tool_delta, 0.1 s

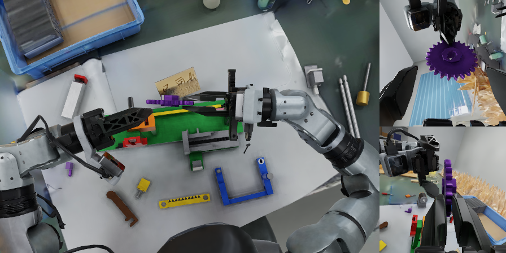R -1 555 138, -100 -8 1, 3 -24 97, 7. L -71 550 122, 93 5 36, -14 96 23, 81. Camera 824, 0 98 18, 100 0 0

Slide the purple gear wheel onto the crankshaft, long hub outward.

R500500500500500500493 L501501505500500500501
